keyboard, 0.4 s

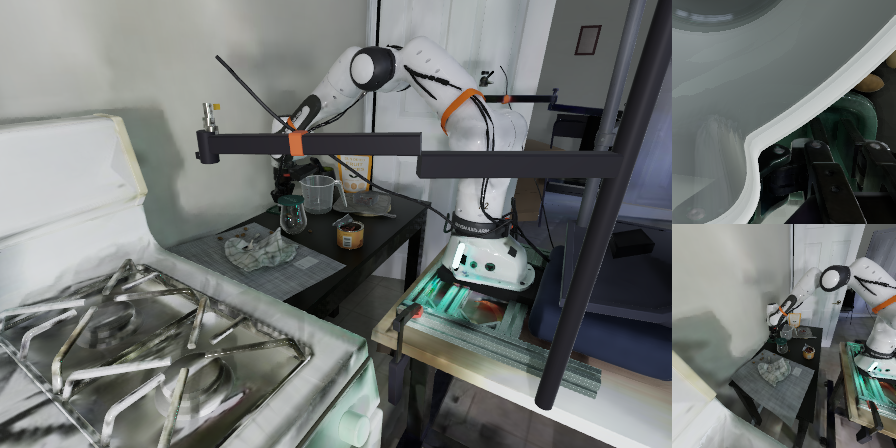R -203 522 1320, -8 100 4, -42 0 -91, 16. Camera 539, 0 41 91, 100 0 0

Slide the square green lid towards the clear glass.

> a9 s18
